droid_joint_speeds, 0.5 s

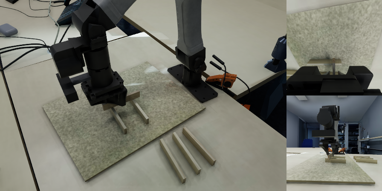R joints 0 101 69 -59 0 1, 263 2 48, -2 0 -100, 0 -100 0, 29. Camera 428 440 496, -35 -64 -68, -87 49 -1

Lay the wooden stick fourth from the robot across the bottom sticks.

[0.45, -0.24, 0.14, -0.36, -0.01, -0.17, 0.60]
